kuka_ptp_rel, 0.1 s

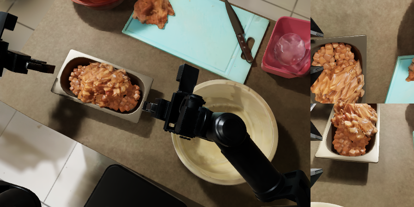R joints -57 -18 64 -97 -147 37 -73, 373 114 159, 4 49 -87, 26 -84 -47, 46. L joints 71 75 70 -99 96 67 -17, 330 494 140, 41 -41 -82, -1 -90 45, 47. Camera 224 25 902, 22 12 -97, 49 -87 0

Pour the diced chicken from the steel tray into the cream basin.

R: PTP_REL {A1 0.03, A2 0.84, A3 0.32, A4 1.23, A5 0.16, A6 -0.25, A7 0.34}
R: GRIP(45.1)
L: PTP_REL {A1 0.20, A2 1.01, A3 -0.26, A4 1.15, A5 0.06, A6 0.36, A7 -0.18}
L: GRIP(45.5)
